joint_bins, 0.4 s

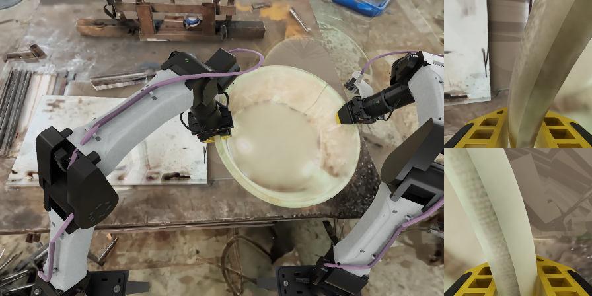R joints -24 124 114 -80 -25 -38, 410 -400 130, 17 38 -91, 27 -91 -33, 22. L joints -40 124 121 -74 10 -47, 339 -36 150, 5 -28 -96, 9 -96 28, 21. Camera 5 -1 701, 48 -7 -88, -3 -100 7

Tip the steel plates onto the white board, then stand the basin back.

128 128 127 129 128 128 0 128 128 126 129 128 128 0
